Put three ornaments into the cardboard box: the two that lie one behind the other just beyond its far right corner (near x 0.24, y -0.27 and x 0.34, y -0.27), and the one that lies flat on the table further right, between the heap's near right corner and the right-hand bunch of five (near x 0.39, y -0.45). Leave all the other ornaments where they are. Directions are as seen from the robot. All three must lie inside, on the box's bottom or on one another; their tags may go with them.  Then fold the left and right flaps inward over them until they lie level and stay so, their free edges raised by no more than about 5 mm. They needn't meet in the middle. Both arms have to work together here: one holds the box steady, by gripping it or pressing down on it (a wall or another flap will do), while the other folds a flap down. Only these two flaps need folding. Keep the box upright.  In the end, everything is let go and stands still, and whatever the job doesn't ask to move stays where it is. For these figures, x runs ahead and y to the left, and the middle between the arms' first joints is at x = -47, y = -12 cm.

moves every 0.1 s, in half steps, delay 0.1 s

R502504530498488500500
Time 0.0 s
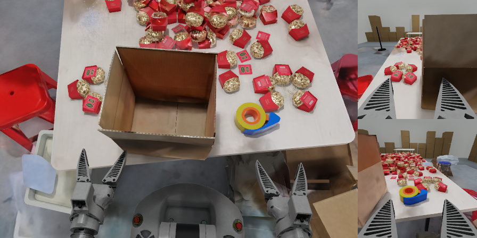C569 R571704290508538592600498492119e540651132 L435699299502536593600501497119e430648136

R501510560498478500500
R496502574500476502500
R496502576498474502500
R498504578498474500500
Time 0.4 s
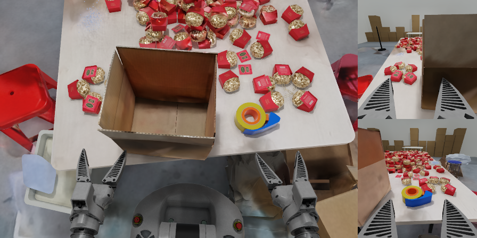C569 R571707299495541591600499506119e549667141 L435699299502536593600501497119e430648136

R498502580500474500500
R494504578496478498500
R492506579492480498500
R490504579492480498500
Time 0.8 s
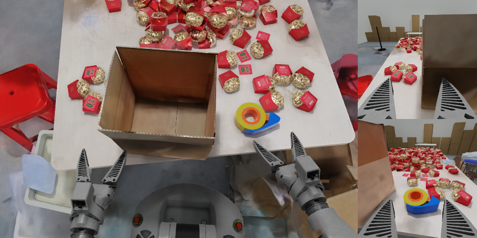C569 R570710314480545587597500523119e566684160 L435699299502536593600501497119e430648136

R497498554496488496500
R491500553494492496500
R481510561488490497500
R484506575488490495500
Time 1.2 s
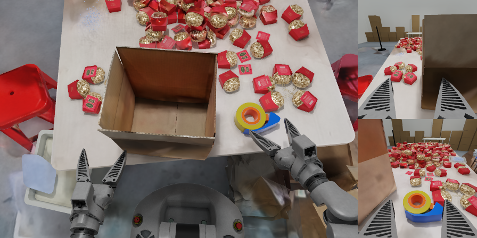C569 R568712325473551582595500532119e577690178 L435699299502536593600501497119e430648136

R493498552494494496500
R493498552492498494500
R481512559484496495500
R482502573484496493500e533486634
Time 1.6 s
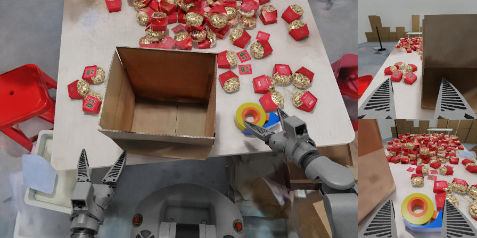C569 R564716335471559575593501536119e584692198 L435699299502536593600501497119e430648136

R495492554492498494500e527484589
R497494554492500492500
R481512559484500493500
R480502573481500491500
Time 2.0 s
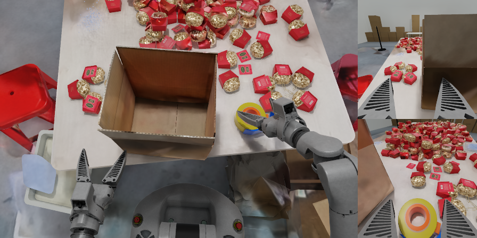C569 R559719346471568567592501538119e589689218 L435699299502536593600501497119e430648136

R505494558489502491500e553438589
R511490565489504489500e531438593
R492500571485502489500
R492486581487502491500
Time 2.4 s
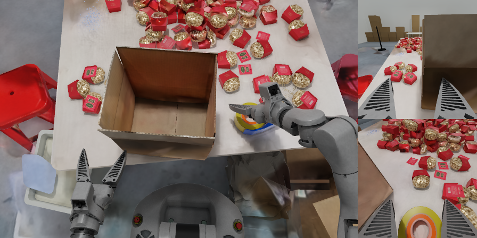C569 R555724355475578558592501539119e595678237 L435699299502536593600501497119e430648136

R497480562492502494500
R495482552494502496500
R490494543492502496500
R488492541494502496500
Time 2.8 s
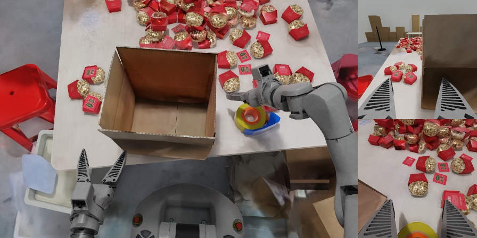C569 R553725365479584551593500538119e593669254 L435699299502536593600501497119e430648136

R490490535494500496500
R489492527e496460536
R491488522498500500500e501464528
R499488524498502498500
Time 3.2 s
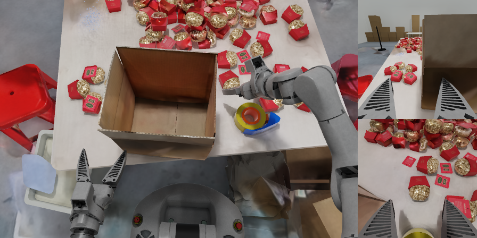C569 R550726370481587546592500538119e590662262 L435699299502536593600501497119e430648136

R499490522
R495494516
R495498510498500498500e507470516
R495498512e509464518
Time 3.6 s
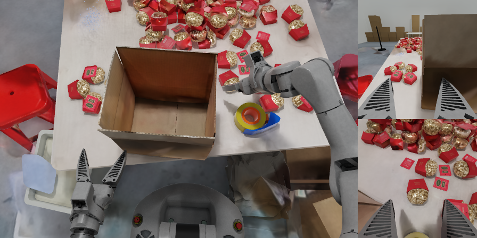C569 R549726372482588544593500538119e589659265 L435699299502536593600501497119e430648136

R507480526502502500500
R503486516
R498494508
R498496504
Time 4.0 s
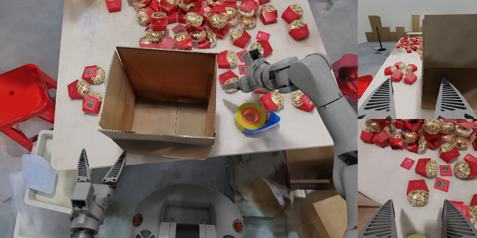C569 R550725374482588544593500538119e590655267 L435699299502536593600501497119e430648136

R498498502
R498498502
R498496502
R498498502
hold
R493524514
R487552527
R487544523
R487536525
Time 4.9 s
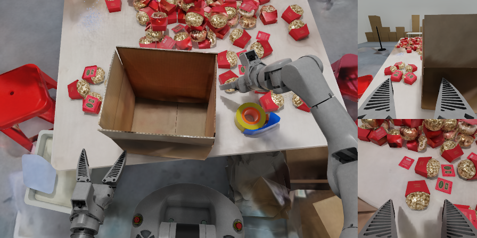C569 R548732377482588544593500538119e587655268 L435699299502536593600501497119e430648136

R487544529e477494515
R485544527e475492515
R488528531
R493514518
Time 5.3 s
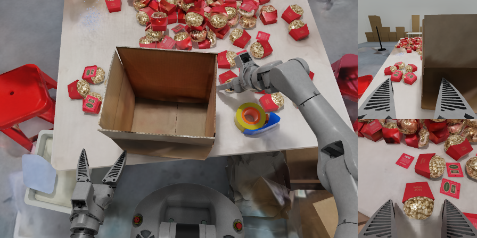C569 R546741382482588544593500538119e583655270 L435699299502536593600501497119e430648136

R494506506
R498502502500500500460
R500502502500500500460
R502502500500500500460
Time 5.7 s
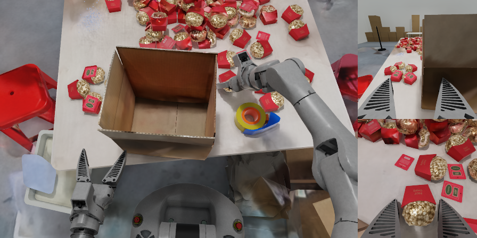C569 R545742384482588544593500537091e580655271 L435699299502536593600501497119e430648136

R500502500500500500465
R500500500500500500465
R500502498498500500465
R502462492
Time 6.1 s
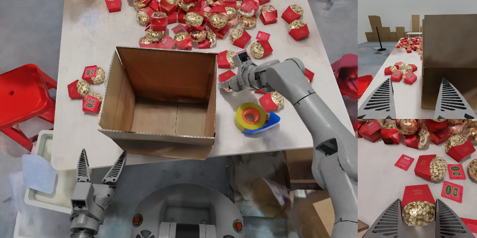C569 R545742384482588544593500537083e581655271 L435699299502536593600501497119e430648136

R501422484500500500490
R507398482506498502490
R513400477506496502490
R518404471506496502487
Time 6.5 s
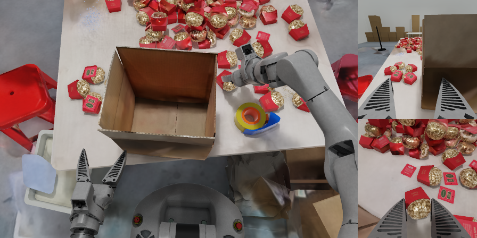C569 R545726382480586546592500538051e587652271 L435699299502536593600501497119e430648136

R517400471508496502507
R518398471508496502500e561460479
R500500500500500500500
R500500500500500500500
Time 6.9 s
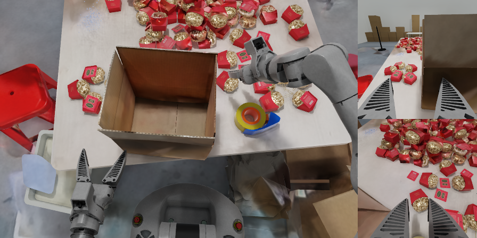C569 R547709377478584549591500541047e596647267 L435699299502536593600501497119e430648136

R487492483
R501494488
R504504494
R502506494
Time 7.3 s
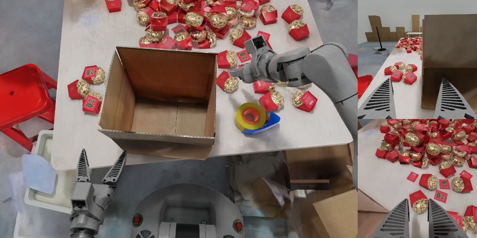C569 R546708377477584550591500542047e596646267 L435699299502536593600501497119e430648136

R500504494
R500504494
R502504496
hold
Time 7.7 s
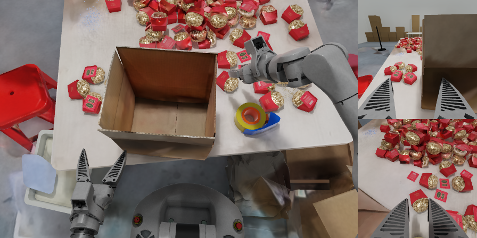C569 R546708376477584549591501542047e596646267 L435699299502536593600501497119e430648136

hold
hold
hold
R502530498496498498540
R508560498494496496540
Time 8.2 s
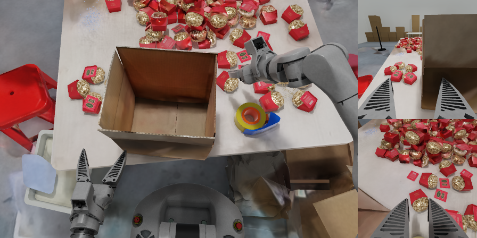C569 R546710376477584548591501542057e596647267 L435699299502536593600501497119e430648136

R508570500494496496540
R504544504496498498534
R500548508496498498522e492494508
R499560514498496496508e487496511
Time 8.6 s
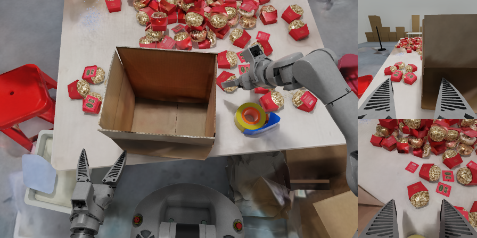C569 R548723374478588543590501544113e594648268 L435699299502536593600501497119e430648136

R499548526500498496500
R488550533
R480552539
R482532531
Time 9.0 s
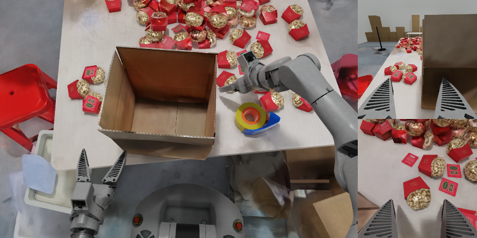C569 R547736378479589541589500545117e590649270 L435699299502536593600501497119e430648136

R483524527
R485530529
R487520523
R491504515
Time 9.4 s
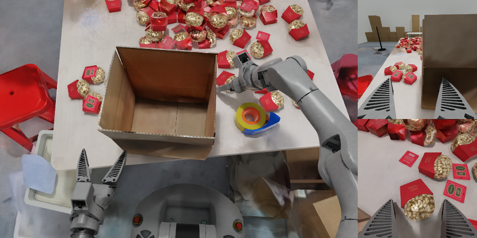C569 R545743382479589541589501545117e583651272 L435699299502536593600501497119e430648136

R499496510502498500460
R500496508502498500460
R500494508502500500460
R498494508502500500464
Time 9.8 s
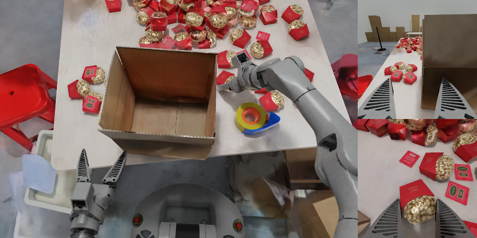C569 R544744382479589540589501545085e582652273 L435699299502536593600501497119e430648136

R498494508502500500464
R500494506502500500464
R502458496
R501420490
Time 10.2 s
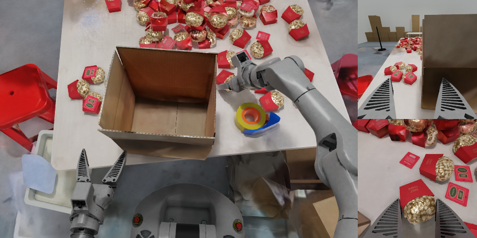C569 R544742383479589541589501545085e583651273 L435699299502536593600501497119e430648136

R509398485504498502490
R515394483506498502490
R521394483508500504490
R519392483508498504490
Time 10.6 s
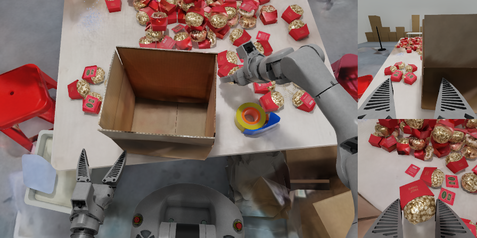C569 R544722381476587544589501546085e591645271 L435699299502536593600501497119e430648136

R523390481508498504490
R521384481508498504490
R517434487
R510480495
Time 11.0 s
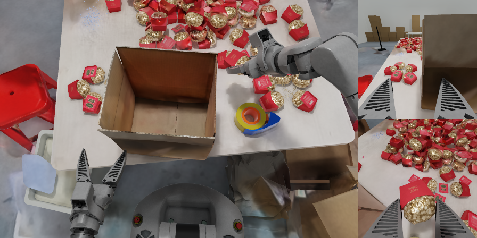C569 R547700378473583549588500548085e599639268 L435699299502536593600501497119e430648136

R502500496
hold
R500502496
R500502496
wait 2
